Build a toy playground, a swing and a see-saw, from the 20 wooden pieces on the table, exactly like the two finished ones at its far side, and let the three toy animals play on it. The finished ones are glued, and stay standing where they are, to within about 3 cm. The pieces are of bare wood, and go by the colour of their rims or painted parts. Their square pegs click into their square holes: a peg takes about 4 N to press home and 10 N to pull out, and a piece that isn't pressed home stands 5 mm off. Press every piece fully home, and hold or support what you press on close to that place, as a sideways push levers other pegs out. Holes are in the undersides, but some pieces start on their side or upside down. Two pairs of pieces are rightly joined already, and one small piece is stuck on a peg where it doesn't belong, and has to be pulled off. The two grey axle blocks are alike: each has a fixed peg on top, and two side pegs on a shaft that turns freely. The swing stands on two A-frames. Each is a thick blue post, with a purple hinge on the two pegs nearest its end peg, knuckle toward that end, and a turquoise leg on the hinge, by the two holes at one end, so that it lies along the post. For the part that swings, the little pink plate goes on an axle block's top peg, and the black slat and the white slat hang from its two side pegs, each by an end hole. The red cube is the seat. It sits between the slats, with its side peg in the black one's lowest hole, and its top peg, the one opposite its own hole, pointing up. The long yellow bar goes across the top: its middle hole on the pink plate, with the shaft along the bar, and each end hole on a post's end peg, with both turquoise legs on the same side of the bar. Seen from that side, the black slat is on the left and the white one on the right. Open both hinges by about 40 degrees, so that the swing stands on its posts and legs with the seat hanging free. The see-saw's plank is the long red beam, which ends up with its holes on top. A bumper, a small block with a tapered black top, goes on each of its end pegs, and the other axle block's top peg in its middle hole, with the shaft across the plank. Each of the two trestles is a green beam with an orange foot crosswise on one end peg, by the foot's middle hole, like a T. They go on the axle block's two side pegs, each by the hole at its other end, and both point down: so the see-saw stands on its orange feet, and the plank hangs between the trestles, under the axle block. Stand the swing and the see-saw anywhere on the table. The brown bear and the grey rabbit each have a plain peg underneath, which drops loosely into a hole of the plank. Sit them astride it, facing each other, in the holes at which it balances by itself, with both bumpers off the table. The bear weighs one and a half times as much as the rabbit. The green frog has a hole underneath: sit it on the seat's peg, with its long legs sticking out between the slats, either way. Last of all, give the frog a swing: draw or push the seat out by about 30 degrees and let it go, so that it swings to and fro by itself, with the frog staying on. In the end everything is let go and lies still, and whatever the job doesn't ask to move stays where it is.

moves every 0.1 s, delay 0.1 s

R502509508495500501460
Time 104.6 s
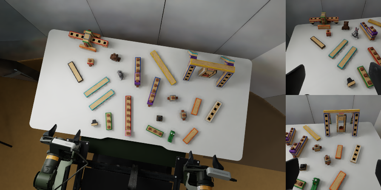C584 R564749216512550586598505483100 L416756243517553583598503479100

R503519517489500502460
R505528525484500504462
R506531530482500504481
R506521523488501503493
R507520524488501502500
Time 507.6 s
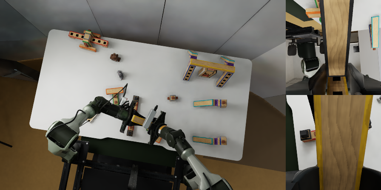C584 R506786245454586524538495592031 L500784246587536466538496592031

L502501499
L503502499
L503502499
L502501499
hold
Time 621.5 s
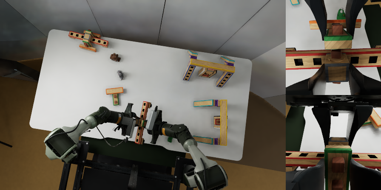C584 R501792245430569517520496598031 L496799248569571488480503402031

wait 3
R504497500
R507493498
R506493489
R502495481
R500497478
R499499485
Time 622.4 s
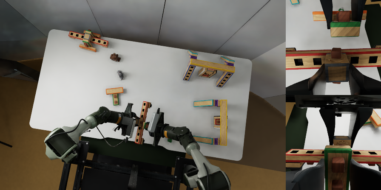C584 R503789240429569517519496598031 L496800248569571488480503402031

R499499489
R499499492
R500499493
R501500494
R501500494
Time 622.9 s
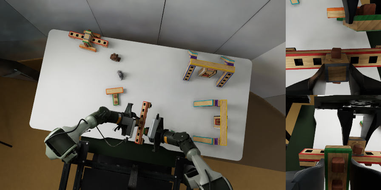C584 R502788235429568516518496598031 L496800248569571488480503402031

R501500494
R500500494
R500501498
hold
R501501503
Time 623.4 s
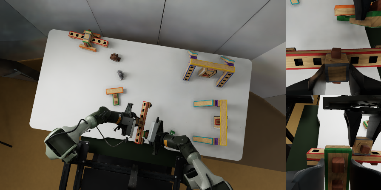C584 R502788232429568516518496598031 L496800248569571488480503402031

R501501503
R501501503
R501501502
hold
hold
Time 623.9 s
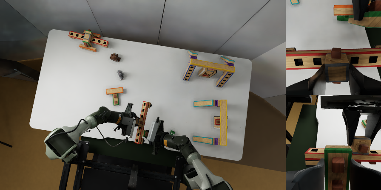C584 R502788233430569517520496598031 L496800248569571488480503402031

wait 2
R500501505
R500503510
R499503514
R498504517
R497503518
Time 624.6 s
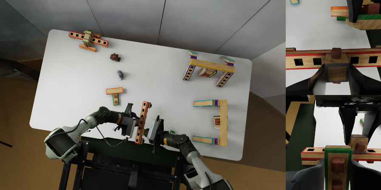C584 R503789235430570518521496598031 L496800248569571488480503402031

R497504517
R496503516
R496503514
R496501511
R496501509499499501490
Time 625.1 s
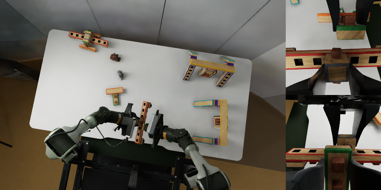C584 R502791242431570518521495598031 L496800248569571488480503402031

R496501509
R497502509
R498502507
R497502504
R495503502
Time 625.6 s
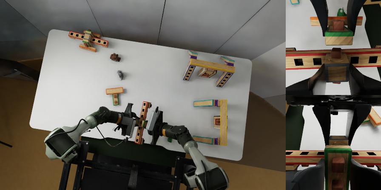C584 R502791245431570519522495597031 L496800248569571488480503402031

R495503501
R496501501
R497500501
R497500501
R497500501
R497500501
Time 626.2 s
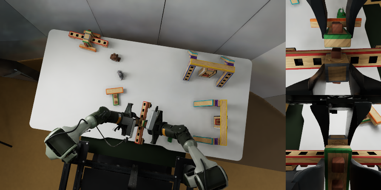C584 R501792245431570518522496597031 L496800248569571488480503402031

R497499501
R498499500
hold
hold
hold
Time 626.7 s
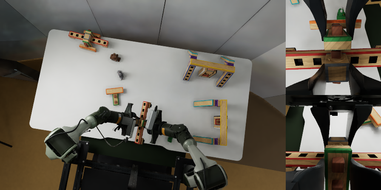C584 R501792245430569517521497598031 L496800248569571488480503402031

hold
R499501500
R499501501
R499502501
R499501501
R499501501
R498501501
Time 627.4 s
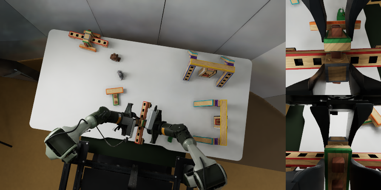C584 R500793245430570517520497598031 L496800248569571488480503402031

R498502501
R498502501
R498501501
R498501501
R498502501
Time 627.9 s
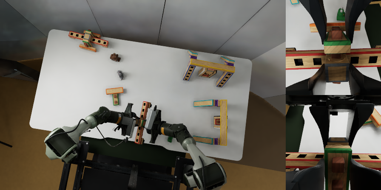C584 R500793245430569517520497598031 L496800248569571488480503402031

R498503501
R498503501
R499502501
L501498501
L501498500
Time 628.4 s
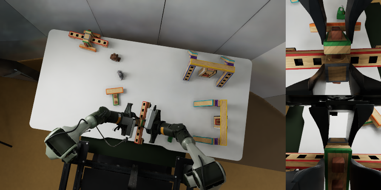C584 R499793246430569517521497598031 L495800248568572488480503402031

L501498500
L501498500
L501498500
L502498499
L502498499
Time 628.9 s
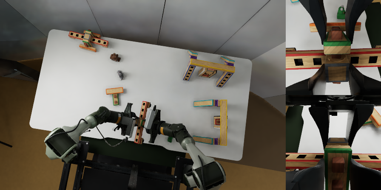C584 R499794246430569517521497598031 L495800248568572488480503402031

L502498499
L501498500
hold
hold
hold
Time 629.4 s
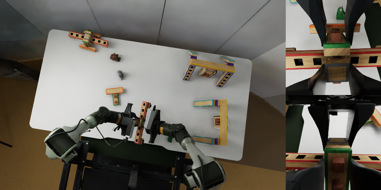C584 R499794246430570517521497598031 L495800248569572487479502402031

hold
R499502500 L503497500500500499490
R498504500500499500490 L505494499500500498490
R496506499 L506492499499500497490
R495507498499499499490 L507490498499500496490
R496506498 L507490498499500496490
R497505497 L507491498499501497490
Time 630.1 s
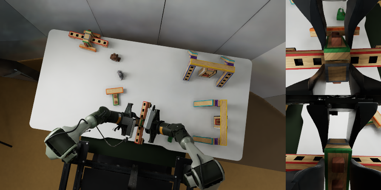C584 R498795246430569517520496598031 L496800248569571487479503402031

R498504497 L507491498499500497490
R499504497 L507491498499500497490
R499504497 L507491498499501497490
R499503498 L505493499
R500502499 L503496499500500498490
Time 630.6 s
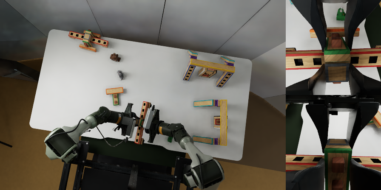C584 R498795246430570517520496598031 L496800248569572487479502402031

R500500500 L501498500
R501499500500500500490 L500500500500500500490
L499502500
hold
hold
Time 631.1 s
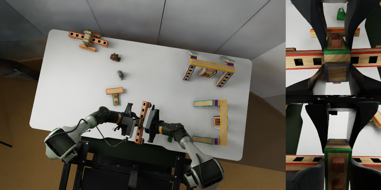C584 R498795246430570517521497598031 L496800248569572488480503402031

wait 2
R501499500500500500518 L485504503499496503490
R501499500500500500518 L470507506499491506490
R501500500500500500516 L464509506499490508490
L457511510499487510490
L452512515501485511490
L453511516502484511490
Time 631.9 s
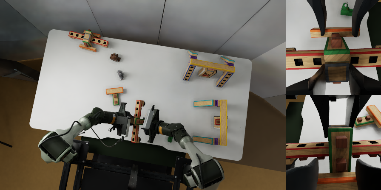C584 R498795246430570517520496598048 L487799250568573493490501401031

L460503523506485509490
L468495530508485506490
L472490534510485505490
L476487536509483503490
L478486538508482502490
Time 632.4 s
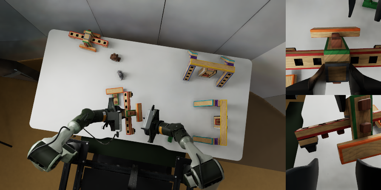C584 R498795246430570517520496598048 L477794260565575513509509401031

L482488533507484501490
L489485537505481498490
L495482540503478495490
L495488532501482496490
L494487533500480495490
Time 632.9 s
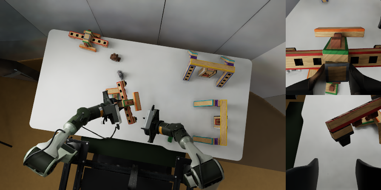C584 R498795246430570517520497598048 L475785274565569532532513406031

L494485534499479494490
L494481539498476492490
L493480540497474491490
L492481538496474490490
L490482537495474490490
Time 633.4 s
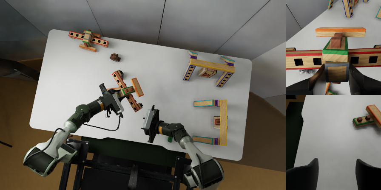C584 R498795246430570517520497598048 L475777285564561547555505417031

R502492500500498500500 L489484534494476490490
R504486501500496500500 L489485531493477490490
R490490506500493500500 L489490525493479491490
R474496512501491501500 L489494522493481492490
R463503516502490501500 L490496519493484494490
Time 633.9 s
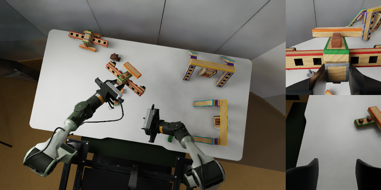C584 R496793247430570513515497599048 L473767298558552563578485439031

R458508515502490501500 L491497516493486494490
R457510515502492501500 L492497515492487494490
R458510516503493501500 L492498514492486493490
R471506512502496500500 L492502510494490497490
R479504523503505499500 L492502510493489496490
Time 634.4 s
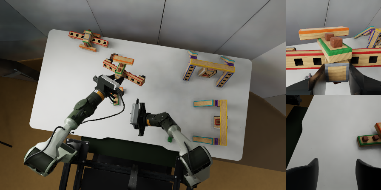C584 R481797252427569505503496600048 L472762303555549568584472453031

R484504535504513498500 L493500510492488495490
R487504538504516498500 L493500510492489495490
R489504543504520498500 L494498510491488492490
R490504546504522497500 L494498511489486490490
R493503535503517498500 L494501508491489493490
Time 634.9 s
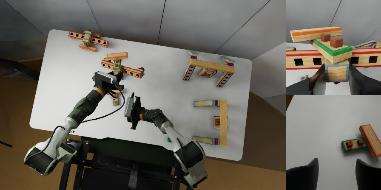C584 R475799263431569519518491598048 L471759307551548572585458468031

R496503535502519498500 L495501507490489492490
R496503536502521497500 L496501506488488490490
R497504540502524496500 L498498507486487487490
R498504541501526496500 L499497506485486485490
R500504537499527497500 L501498504484488484490
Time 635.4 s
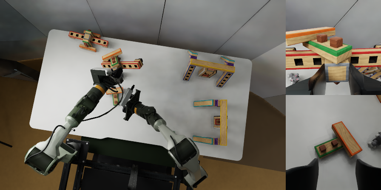C584 R473801277441571538543487589048 L470755310548548574579439488031

R501505533498527497500 L502499502484489484490
R502505527497527497500 L505499501484490484490
R503505523496526497500 L507498499484492485490
R502505517495526497500 L510497497483493485490
R502505513494525497500 L511496496484495484490
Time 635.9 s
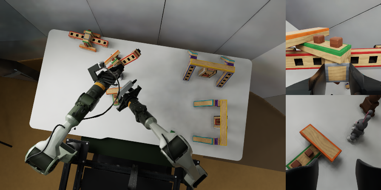C584 R473804289463575554574489567048 L473750311550549572556419516031

R501505506492524497500 L514496494483496484490
R499505501491524498500 L515495494483496483490
R497506494489524498500 L517493492483497483490
R495507489488523498500 L519492491483498483490
R492508482486522499500 L521490489483500482490
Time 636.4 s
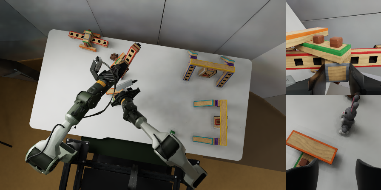C584 R472807289482583553591492542048 L480744309558547566530412536031

R489508477484521499500 L522490488483501482490
R486507473484518499500 L524493486484502483490
R486506472485515499500 L525497486486503487490
R488504474487512499500 L523501486488504490490
R492503481491508499500 L517504489491504494490
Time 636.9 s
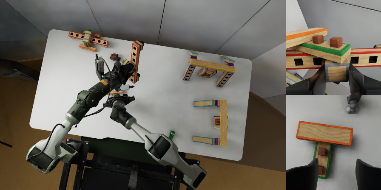C584 R466810280493592539598498520048 L489738305569541559506415552031

R494504486493506499500 L514507490492504497490
R495505489494505499500 L513509490493504499490
R495505490495504499500 L513510489493504499490
R495505491495503499500 L512510489493504499490
R496504491496503499500 L512511490494504499490
